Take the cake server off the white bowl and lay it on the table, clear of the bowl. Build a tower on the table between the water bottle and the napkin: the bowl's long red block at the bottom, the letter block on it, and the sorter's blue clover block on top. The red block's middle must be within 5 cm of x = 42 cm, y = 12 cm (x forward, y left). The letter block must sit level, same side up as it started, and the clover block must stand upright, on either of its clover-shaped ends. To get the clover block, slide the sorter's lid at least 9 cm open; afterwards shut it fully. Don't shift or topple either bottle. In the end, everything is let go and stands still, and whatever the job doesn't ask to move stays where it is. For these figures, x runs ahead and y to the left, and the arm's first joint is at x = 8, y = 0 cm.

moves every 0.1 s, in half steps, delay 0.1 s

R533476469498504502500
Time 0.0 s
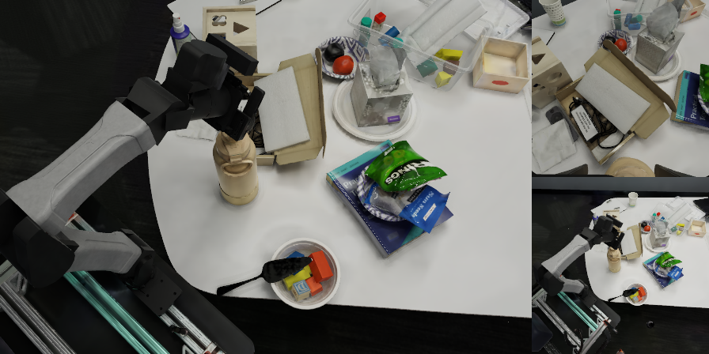C564 R487676368548565558577499437073

R564452438496508504500
R587458405493522507494
R590488395489528511494
R573528384486534519491
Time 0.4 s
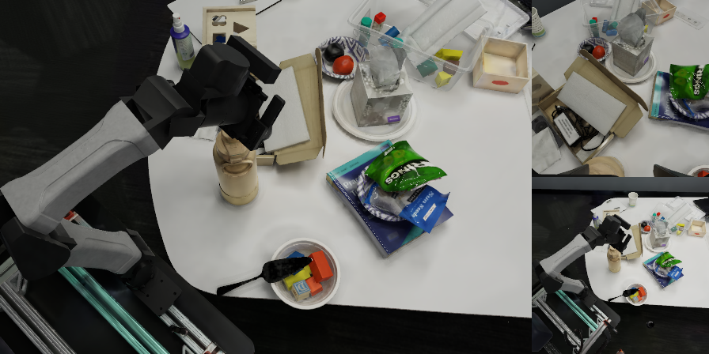C564 R500667353556566550567500425063

R563546377484538524500
R522566375484534526491
R492580378486530525500
R461604387487524527492
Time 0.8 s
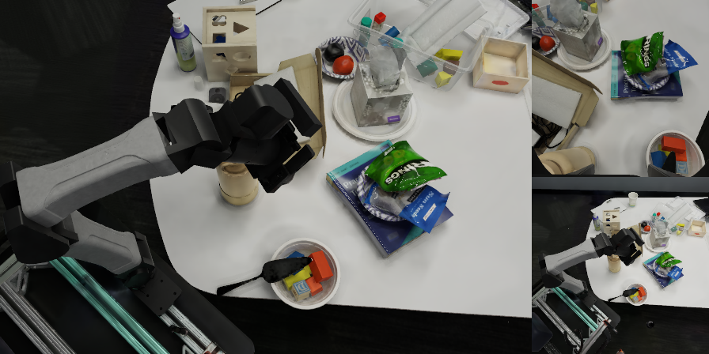C564 R508672334559574533549500413056

R442618393489518529500
R434620400489516529492
R432618402489516527500
R433618406489514527493
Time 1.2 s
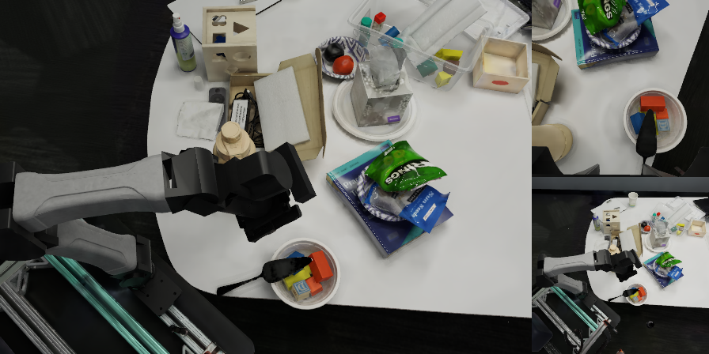C564 R501688316553583519534500406046

R431620408491512527500
R441626429493508527500
R449634449495504527500
R461626476498498520500
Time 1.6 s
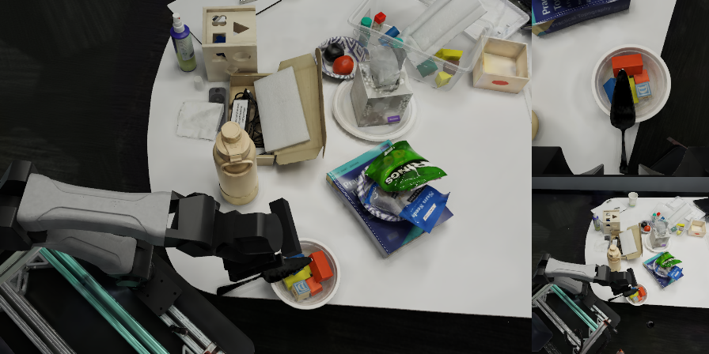C564 R493706301546588510523498403038

R469622489500496516500
R470586499501496514500
R468554501501496514500
R472532503501496512500
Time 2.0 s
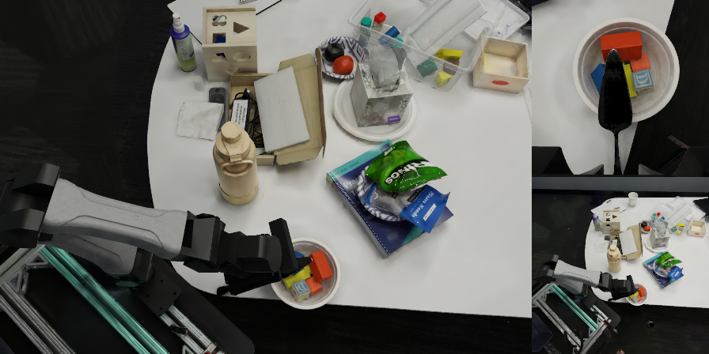C564 R492719298543590508523498403038

R476528502501496510500
R476528502503498512500
R476528502503498512500
R480524502503498510500
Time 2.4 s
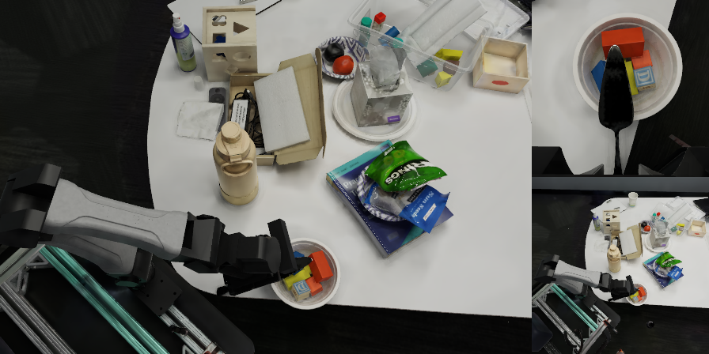C564 R491721298541591509524499403038

R486514501501498506500
R492506501
hold
hold
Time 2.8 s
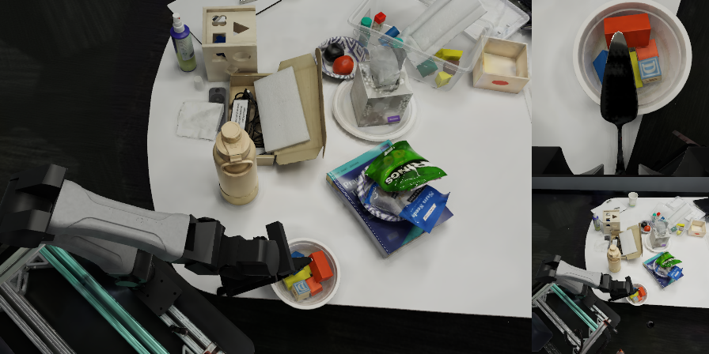C564 R489723299539591510525500403038

R515530505500498500490
R529558509500496500491
R527570511500496504492
R515566515501496506500
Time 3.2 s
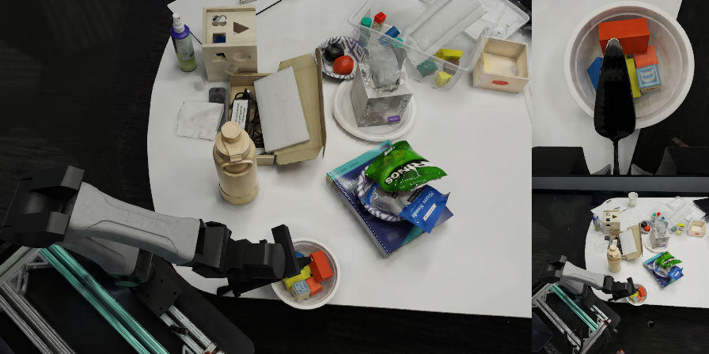C564 R493730299540591510526499403029

R509538511
R503516508
R503502506
R505498506
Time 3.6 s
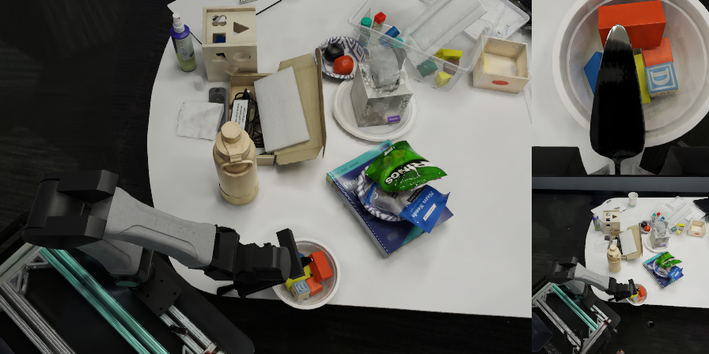C564 R494735299538592511527500404025

R505498506
R504498504
R504498502
hold
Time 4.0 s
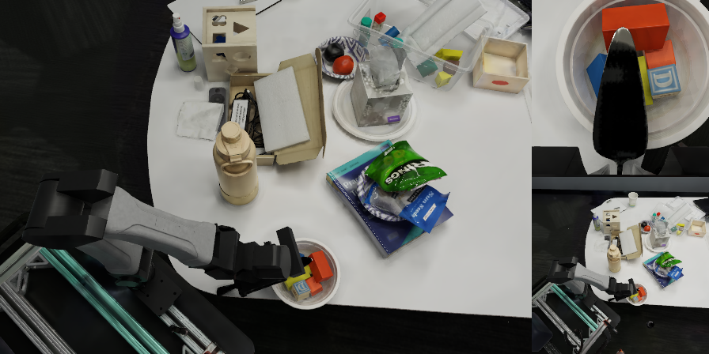C564 R494735300538592511528500404025

hold
hold
hold
hold
